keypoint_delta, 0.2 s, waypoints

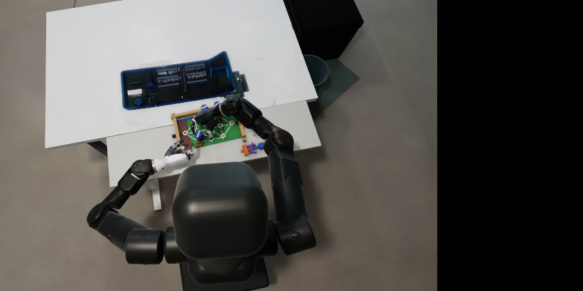R -93 1049 394, -30 62 -72, -93 -2 37, 31, tips -33 85 168, -36 139 179, -33 94 115, -52 95 113, -70 99 108. L -144 1049 359, 37 19 91, 93 -1 -37, 36, tips 3 88 165, 5 145 178, 14 99 112, 32 102 111, 50 107 111. Camera 1151, -1 95 31, 100 1 0

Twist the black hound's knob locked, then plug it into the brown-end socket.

R501502499471499511528500489t500500500l500500500 L533526509517496490507498501t500500500
